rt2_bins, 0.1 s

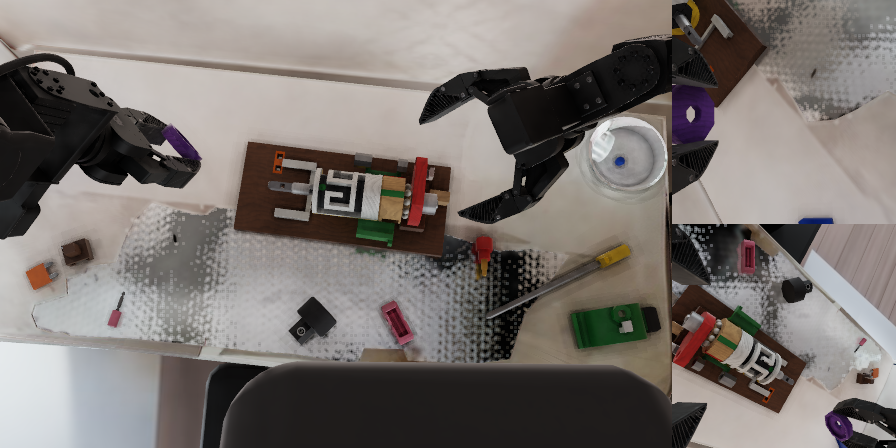R 356 -51 160, -19 58 -79, 88 46 14, 100. L 363 246 98, 23 -30 -93, 70 71 -6, 51. Camera 135 36 855, 21 2 -98, 9 -100 0

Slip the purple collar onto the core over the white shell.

0 128 128 128 128 128 128 18 125 125 127 129 128 115 237
